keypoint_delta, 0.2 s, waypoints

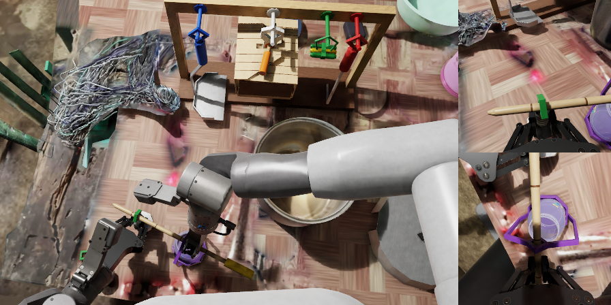R -67 850 110, -12 97 -23, 43 26 87, 9. L -199 887 173, 40 47 78, 89 1 -46, 17. Camera 967, 0 94 35, 100 0 0

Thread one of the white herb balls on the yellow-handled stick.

R500500500504502507496498493 L535501483486500507517501491
